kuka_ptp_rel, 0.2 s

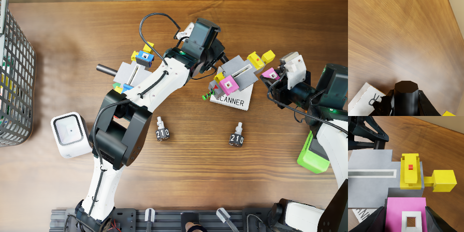R joints -13 83 44 -4 -37 -29, 384 -235 150, 71 46 -54, 54 -84 0, 40. L joints -33 129 100 -16 6 -74, 498 -93 99, 53 -48 -70, 39 -59 71, 20. Camera 30 32 906, 30 1 -95, 0 -100 -1

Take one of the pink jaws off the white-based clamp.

R: PTP_REL {A1 -3.35, A2 -1.65, A3 -4.16, A4 -0.11, A5 -2.51, A6 -4.25}
R: GRIP(29.2)
L: PTP_REL {A1 -0.10, A2 0.15, A3 0.53, A4 -0.81, A5 -0.37, A6 -0.07}
L: GRIP(55.5)
